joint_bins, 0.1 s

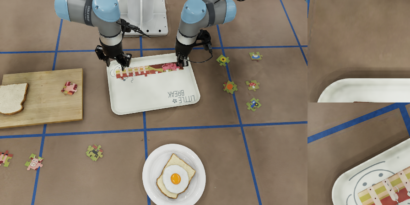R joints 22 -58 105 -96 105 -85, 337 -118 69, 0 0 -100, 36 93 0, 62. L joints -20 -114 -104 -96 -103 -174, 303 163 17, 0 0 -100, 99 11 0, 0. Camera 852 -40 828, -41 8 -91, 8 100 5

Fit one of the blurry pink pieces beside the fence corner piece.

128 128 128 128 128 121 181 128 128 128 128 128 128 0
